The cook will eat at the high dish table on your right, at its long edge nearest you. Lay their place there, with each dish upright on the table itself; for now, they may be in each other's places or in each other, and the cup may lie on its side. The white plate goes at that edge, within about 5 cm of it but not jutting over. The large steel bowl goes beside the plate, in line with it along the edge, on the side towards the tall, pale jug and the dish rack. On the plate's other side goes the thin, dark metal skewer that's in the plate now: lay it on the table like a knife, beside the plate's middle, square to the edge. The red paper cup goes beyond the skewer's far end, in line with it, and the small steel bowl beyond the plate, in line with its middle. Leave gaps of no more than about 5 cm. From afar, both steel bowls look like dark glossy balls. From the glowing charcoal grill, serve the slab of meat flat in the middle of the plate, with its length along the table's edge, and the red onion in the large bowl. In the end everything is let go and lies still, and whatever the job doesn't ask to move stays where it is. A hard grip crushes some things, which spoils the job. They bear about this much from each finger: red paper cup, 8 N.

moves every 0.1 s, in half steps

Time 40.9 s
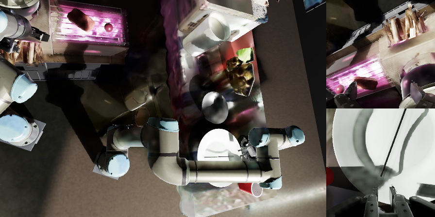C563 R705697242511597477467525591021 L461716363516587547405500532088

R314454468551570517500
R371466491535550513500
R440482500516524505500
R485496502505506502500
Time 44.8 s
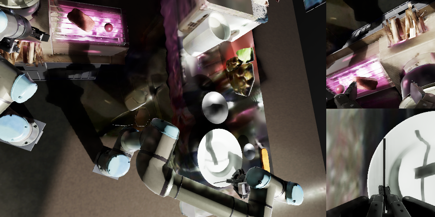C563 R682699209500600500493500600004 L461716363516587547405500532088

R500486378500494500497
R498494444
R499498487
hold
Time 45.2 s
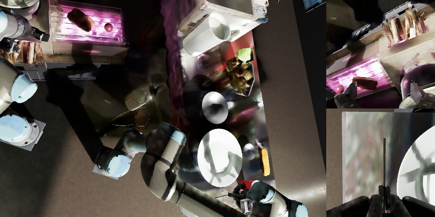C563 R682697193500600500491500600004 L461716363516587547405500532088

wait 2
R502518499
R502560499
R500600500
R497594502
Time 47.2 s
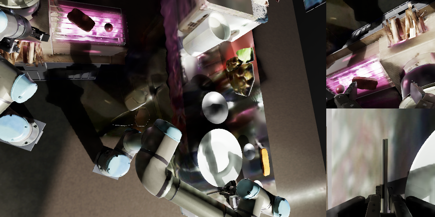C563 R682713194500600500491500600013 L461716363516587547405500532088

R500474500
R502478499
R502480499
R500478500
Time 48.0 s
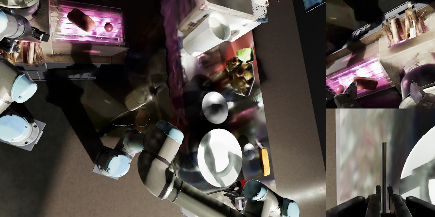C563 R682704194500600500491500600013 L461716363516587547405500532088

R502492499
hold
hold
hold
R500494500500500500540
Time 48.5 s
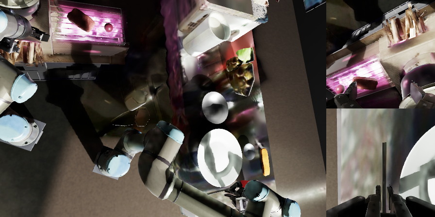C563 R682703194500600500491500600013 L461716363516587547405500532088

R500488500500500500540
R500482500500500500540
R500482500500500500540
R500488500500500500540
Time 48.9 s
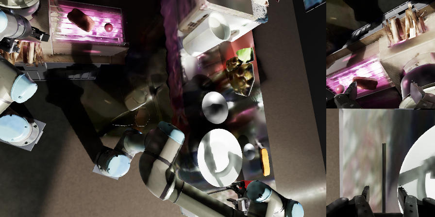C563 R682700194500600500491500600058 L461716363516587547405500532088

R500494500500500500536
R500500500501500502524
R502500499500500500511
hold
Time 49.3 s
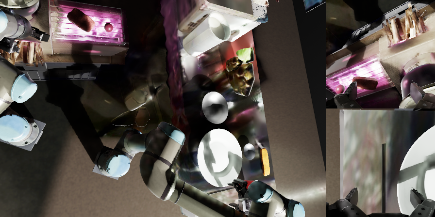C563 R682700194499600501491499600088 L461716363516587547405500532088

hold
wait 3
R502498508500498500500
R508496530500492500500
R519496565502482499500
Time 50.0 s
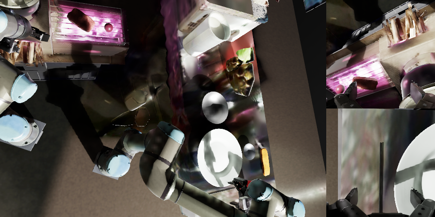C563 R683699197500600500488500599088 L461716363516587547405500532088

R526496603502470499500
R530494637503462498500
R527490669502454496500
R519488696504446495500
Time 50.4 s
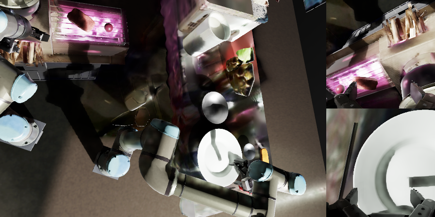C563 R687698218501600501468499595088 L461716363516587547405500532088

R505488723504440495500
R485486741505434497500
R459486756505432497500
R432486762505428497500
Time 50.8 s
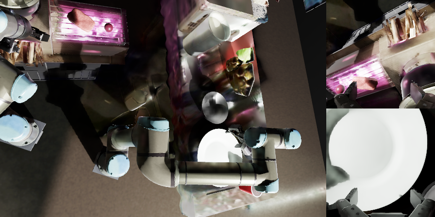C563 R684695266502600505430498571088 L461716363516587547405500532088

R404486764505426497500
R379484757505424497500
R352484745506424499500
R331484725506426499500
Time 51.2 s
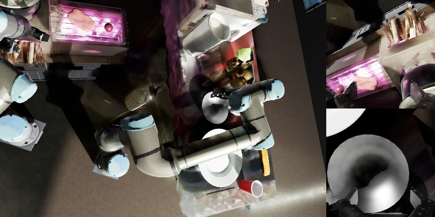C563 R661692311501600509405498531088 L461716363516587547405500532088

R314486702506428499500
R304486678506432499500
R303488651507436501500
R309488625505442502500
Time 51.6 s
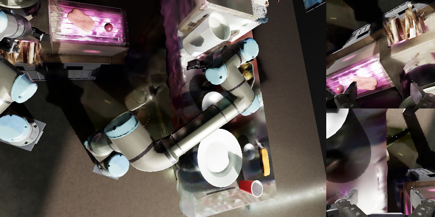C563 R626689342497599512401498489088 L461716363516587547405500532088

R322490599505448502500
R340490575503454501500
R368492554503462501500
R399494537503472501500
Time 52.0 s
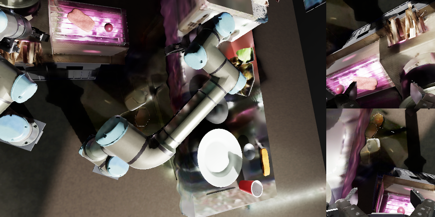C563 R598687355493599513407499462088 L461716363516587547405500532088

R438498521503484501500
R474500510501494502500
R493500504
hold
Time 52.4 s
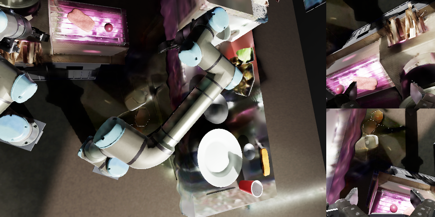C563 R593687357492599513409498458088 L461716363516587547405500532088

hold
hold
R495510519500496500500
R474530568502488499500
R438562634503476501500
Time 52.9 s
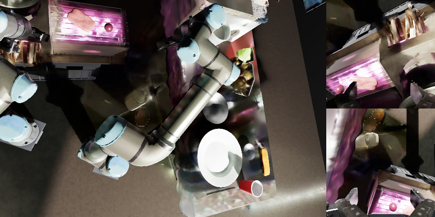C563 R590690364492599513411499454088 L461716363516587547405500532088

R389600694503464501500
R334638730503456501500
R374600654503470501500
R336622653503468501500
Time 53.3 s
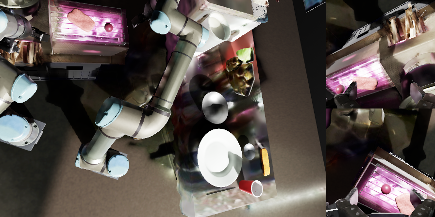C563 R566710398488598513424499435088 L461716363516587547405500532088

R283652657504462502500
R302638638501466502500
R289642606501468502500
R265656585501466502500
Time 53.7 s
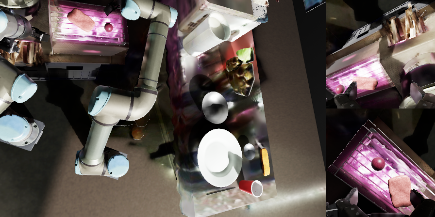C563 R537730418485598512436499423088 L461716363516587547405500532088

R288640572503470501500
R318622539501476502500
R343606523501480502500
R336608519501478502500
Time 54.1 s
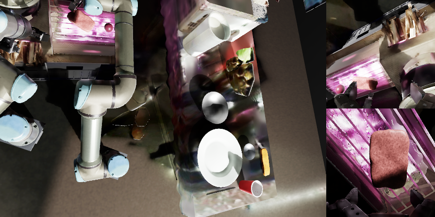C563 R493760429482598509453499412088 L461716363516587547405500532088

R428550506501490502500
R482512501
hold
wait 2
R501526502500502500500
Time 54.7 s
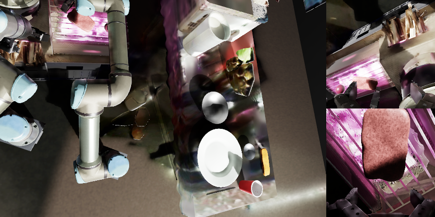C563 R488764430481598509456500410088 L461716363516587547405500532088

R500572500500504500500
R499590498500506500500
R501554497
R500512500
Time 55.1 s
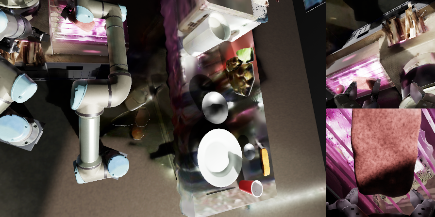C563 R488776430481598509453499412088 L461716363516587547405500532088

R500494500
R500496500
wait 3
R515498494
R545500479
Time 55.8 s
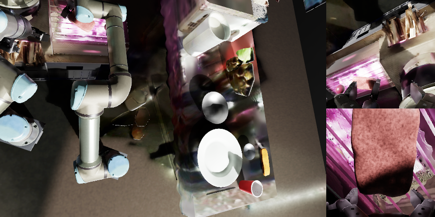C563 R488776430481598509453499412088 L461716363516587547405500532088

R575504462
R571504462
R537502479
R509500495
